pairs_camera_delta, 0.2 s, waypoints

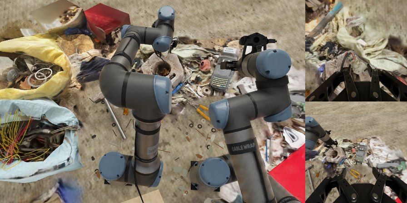R 325 -133 899, 5 -12 99, 100 6 -4, 88. L 69 -273 1310, 3 37 93, 93 -34 11, 57. Camera 1211, -2 -38 -93

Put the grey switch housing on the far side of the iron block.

L: position x=+6 y=+4 z=+0 rotation rx=-0.5 ry=-0.7 rz=-1.4 grip=-40
